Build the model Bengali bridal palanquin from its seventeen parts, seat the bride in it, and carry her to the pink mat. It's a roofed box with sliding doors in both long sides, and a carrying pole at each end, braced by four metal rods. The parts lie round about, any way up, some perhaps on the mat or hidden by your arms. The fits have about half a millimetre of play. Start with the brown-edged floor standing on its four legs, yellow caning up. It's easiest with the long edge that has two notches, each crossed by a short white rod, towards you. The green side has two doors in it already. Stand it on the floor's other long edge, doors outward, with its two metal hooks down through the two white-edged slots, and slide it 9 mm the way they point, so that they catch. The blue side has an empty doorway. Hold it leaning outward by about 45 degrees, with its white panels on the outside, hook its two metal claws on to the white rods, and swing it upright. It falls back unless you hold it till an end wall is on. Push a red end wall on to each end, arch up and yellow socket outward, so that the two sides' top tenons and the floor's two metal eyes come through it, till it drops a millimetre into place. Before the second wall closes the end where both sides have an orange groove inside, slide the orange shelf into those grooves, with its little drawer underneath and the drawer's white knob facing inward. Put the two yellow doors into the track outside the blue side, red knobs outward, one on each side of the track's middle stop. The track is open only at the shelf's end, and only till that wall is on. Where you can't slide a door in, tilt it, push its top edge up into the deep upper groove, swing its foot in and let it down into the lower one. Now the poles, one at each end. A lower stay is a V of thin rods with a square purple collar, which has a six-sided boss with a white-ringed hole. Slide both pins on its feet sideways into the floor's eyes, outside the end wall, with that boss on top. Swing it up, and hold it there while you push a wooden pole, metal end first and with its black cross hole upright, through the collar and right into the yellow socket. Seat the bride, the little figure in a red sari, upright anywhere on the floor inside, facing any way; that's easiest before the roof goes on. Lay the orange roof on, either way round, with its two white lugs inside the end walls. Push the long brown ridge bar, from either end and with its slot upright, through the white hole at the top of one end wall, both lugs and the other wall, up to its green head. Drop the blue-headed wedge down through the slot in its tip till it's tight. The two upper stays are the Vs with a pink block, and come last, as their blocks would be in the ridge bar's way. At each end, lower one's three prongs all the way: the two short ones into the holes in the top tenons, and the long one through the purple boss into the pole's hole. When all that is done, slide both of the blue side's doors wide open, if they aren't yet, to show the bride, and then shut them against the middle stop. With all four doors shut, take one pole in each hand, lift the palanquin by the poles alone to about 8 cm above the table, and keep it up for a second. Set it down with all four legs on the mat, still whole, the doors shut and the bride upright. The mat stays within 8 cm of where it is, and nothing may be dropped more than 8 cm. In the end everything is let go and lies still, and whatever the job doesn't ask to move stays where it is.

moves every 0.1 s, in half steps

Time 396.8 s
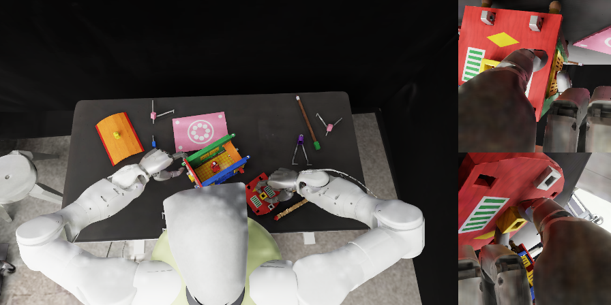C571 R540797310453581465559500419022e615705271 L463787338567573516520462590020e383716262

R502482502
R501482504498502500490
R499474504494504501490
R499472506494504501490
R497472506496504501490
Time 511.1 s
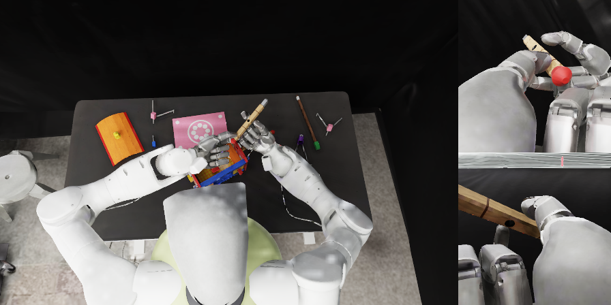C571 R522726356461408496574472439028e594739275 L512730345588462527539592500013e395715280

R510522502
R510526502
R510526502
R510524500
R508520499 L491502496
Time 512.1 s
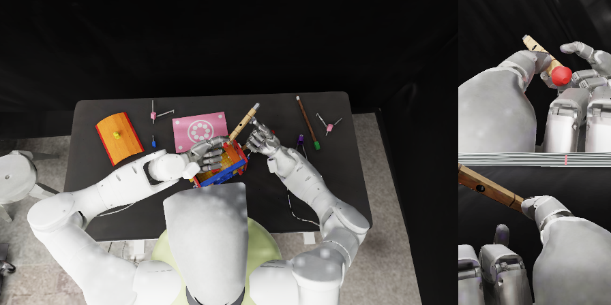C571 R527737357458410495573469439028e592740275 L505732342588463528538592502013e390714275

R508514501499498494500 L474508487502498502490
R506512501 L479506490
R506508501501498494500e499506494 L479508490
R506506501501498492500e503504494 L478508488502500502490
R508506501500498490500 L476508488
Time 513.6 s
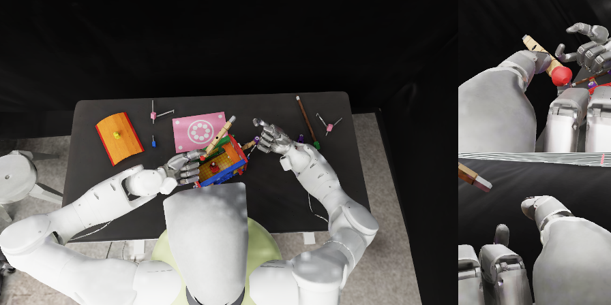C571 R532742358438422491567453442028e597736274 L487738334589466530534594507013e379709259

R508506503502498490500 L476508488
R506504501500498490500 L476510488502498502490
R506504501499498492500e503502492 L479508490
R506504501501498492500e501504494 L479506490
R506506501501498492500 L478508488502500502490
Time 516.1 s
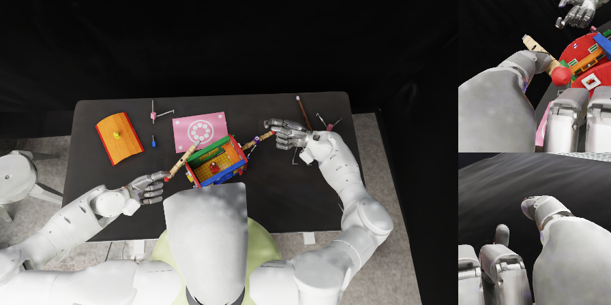C571 R541748360412456483546430446028e603727276 L457752319593474527524597510013e373698238

R508506501502498490500 L478514488
R506504501499498492500 L481510491500502502490
R506504501499498492500 L481510491499502504490
R506506501500498490500 L480514488499502504490
R506506501502498490500 L478516488499502504490
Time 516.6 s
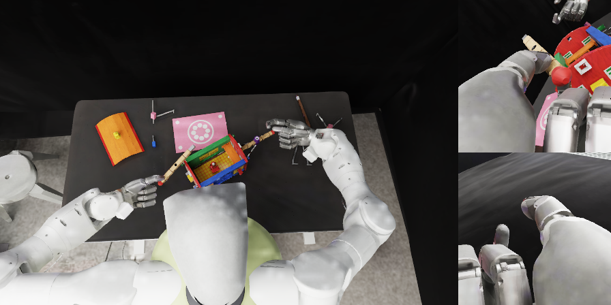C571 R542750360409464481540426446028e604726276 L452755317594477526521597509013e372696236

R508506503502498490500 L477514490499504504490
R508506501500498490500 L479514490
R506506501500498490500 L480514488499504504490
R506506501502498490500 L478514488
R506504501501498492500 L481512491
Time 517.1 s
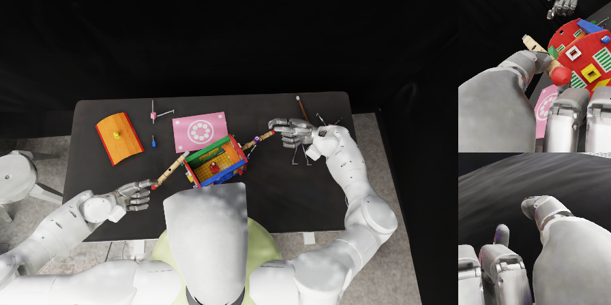C571 R544751361406472479535423446028e604724277 L446759314595480523519598508013e372695234

R506504501499498492500 L483514491499502504490
R508506501500498490500 L481514491499504504490
R508506501502498490500 L480516488497504504490
R508506503502498490500 L478516488497504504490
R506506501500498490500 L477516490499504504490
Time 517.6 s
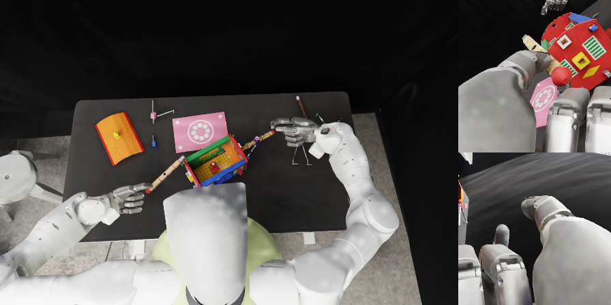C571 R546753361404481477529421446028e604722278 L441763311596483520516599507013e372695234

R506506501500498490500 L479516490499504504490
R508506501502498490500 L480516488499504504490
R506506501501498492500 L483512491
R506506501499498492500 L483512491500504502490
R506506501499498492500 L482516489499504504490
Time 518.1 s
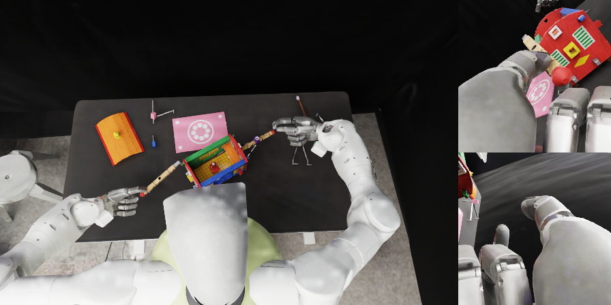C571 R548754362404489476523419446028e605721278 L435767309598486517513599506013e372695234

R508506501502498490500e503482509 L480518488497504504490
R508506501502498490500e505478509 L479516490497504504490
R508504503502498490500 L482516489499506504490
R508506503500498490500 L480516488499506504490
R508508503500498490500 L479516490
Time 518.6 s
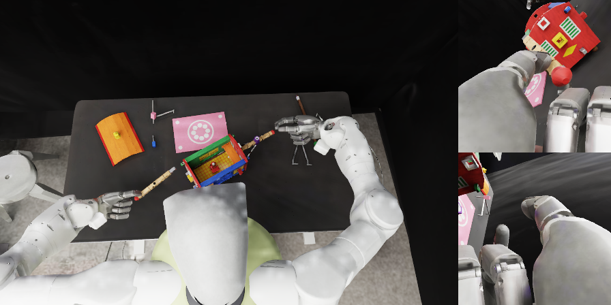C571 R550756362403498474516418446028e605717280 L430771306599490513509599504013e372695234

R506506501501498492500 L483514491498502502490
R504504501501498492500 L485514491499504504490
R506506501502498490500 L482516489499506504490
R508508503500498490500 L480516488497504504490
R508508503500498490500e500482510 L482516489497504504490
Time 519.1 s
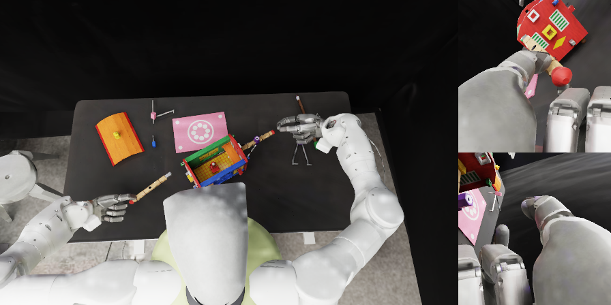C571 R551757363404506473511417445028e605716281 L425775304599493511507600503013e372696234

R506506501502496490500e500478510 L481516491499504504490
R508504503501498492500 L479516490499504504490
R506506501499498492500 L479516490499504504490
R506506501499498492500 L483514491
R506506501501498492500 L483512491500504502490
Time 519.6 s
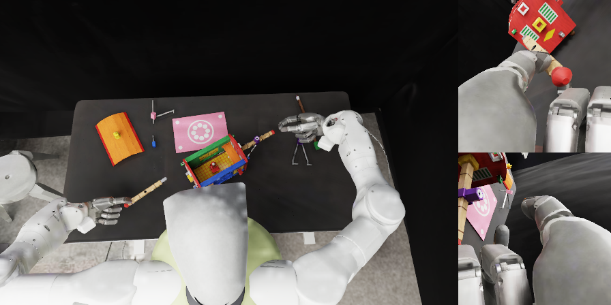C571 R553759363406514470505417445028e605713283 L419779301600497507503600502013e372697235

R506506501502496490500 L482514489497506504490
R506506503502496490500 L482516489497504504490
R506506503502498490500e499482508 L482516489499504504490
R506508501500498490500e501480508 L481516491499504504490
R508506503500498490500 L479516490499504504490
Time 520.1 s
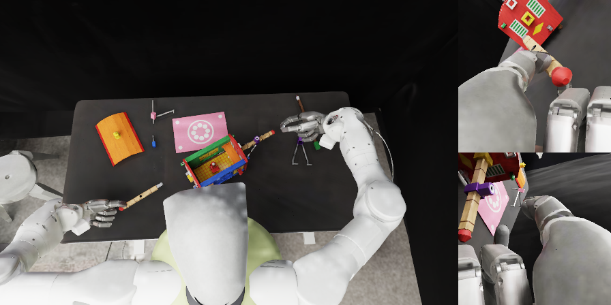C571 R555761364408523468498417444028e604710284 L414783298600501503499600501013e373698236

R508506501502498490500 L480516488499504504490
R506506501501498492500 L483514491498504502490
R511512504500496486500 L492508497
R515518507502494478500
R517516507502494476500
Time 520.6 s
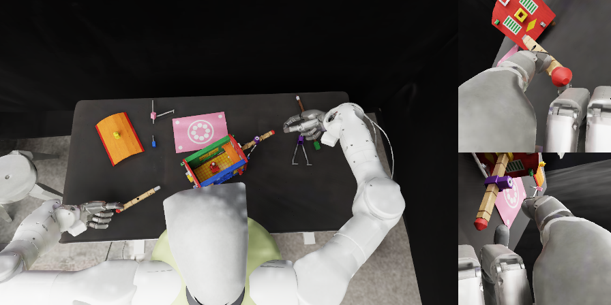C571 R558764365414537465488419443028e603708286 L411786297600502501498600500013e373699237

R517516507502494476500e491476517
R517518509502492476500e489474518
R517518509504492476500
R515518507504494476500
R517518509502494478500
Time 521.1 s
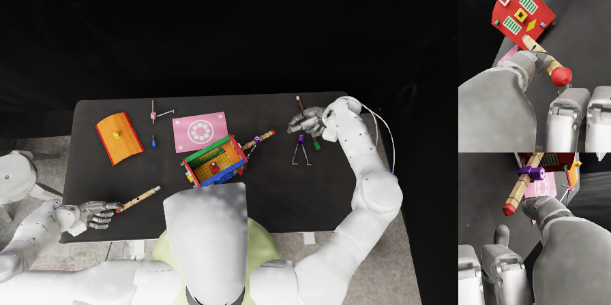C571 R563769367426556462474425440028e601704290 L411786297600502501498600500013e373699237

R517520509502492478500
R509512504500496486500
R509512506502496486500e490480512
R515518509503494480500e485478516
R516516511504492478500
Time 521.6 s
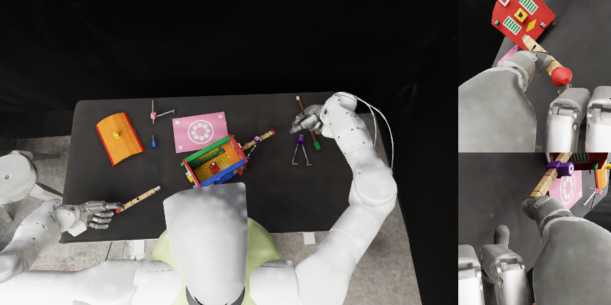C571 R566773369440568459465431436028e597701293 L411786297600502501498600500013e373699237

R511514506500496486500
R509514506500496486500
R515518507502494480500
R515518509504492478500
R511514506503494484500
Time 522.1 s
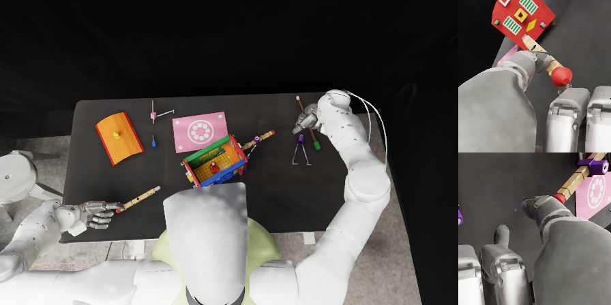C571 R570778371454578457458439433028e594701296 L411786297600502501498600500013e373699237

R511514508502496486500e483488513
R515518509501494482500e479488515
R513516508502494480500
R511514506503494484500
R511514506502494486500
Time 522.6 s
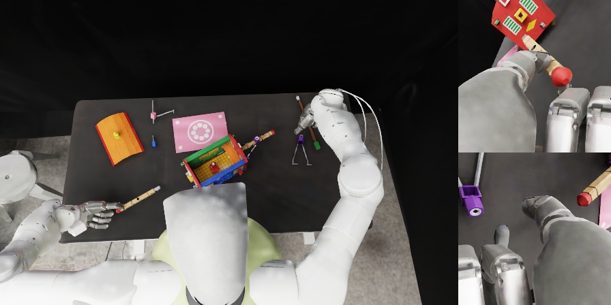C571 R573782373469585457452447430028e590700298 L411786297600502501498600500013e373699237

R509514506502496486500
R507512505500496488500
R509510506500496490500
R508510503502496490500
R506510503502498490500
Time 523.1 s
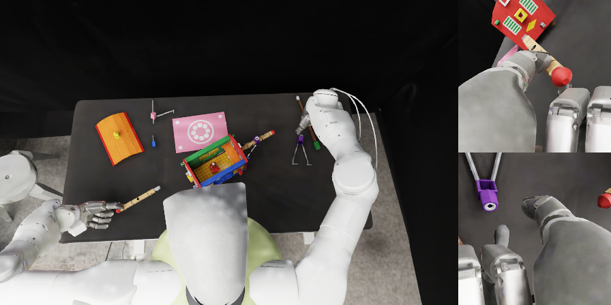C571 R576785374479588457450453428028e587700300 L411786297600502501498600500013e373699237

R504506503501498492500e488492508
R506506503501498494500e488490508
R506506503501498494500
R504506503501498494500
R504506503501498494500
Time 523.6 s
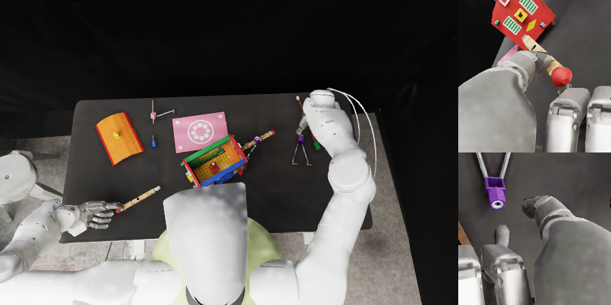C571 R577786375484589458448456427028e585699301 L411786297600502501498600500013e373699237

R504506503499498494500
R504506503499498494500
R504506501501498494500
R506506501501498494500
R506504501501498494500
